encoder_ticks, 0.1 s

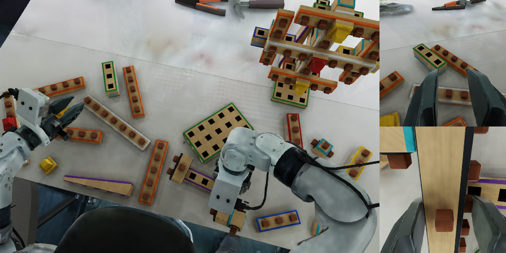R joints -92 -48 97 3 7 -28 73, 220 -94 45, -24 -7 -97, 15 98 -11, 43. L joints 3 49 37 -23 -45 46 -31, 301 276 144, 90 -30 -32, -31 -95 2, 27. Camera 90 -33 687, 37 9 -92, 24 -97 0
1006,1500,3151,2084,2123,1735,2878,43,2087,2606,2474,1783,1533,2577,1698,27

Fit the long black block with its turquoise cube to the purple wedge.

1009,1512,3152,2103,2128,1727,2878,0,2087,2606,2474,1783,1533,2577,1698,27
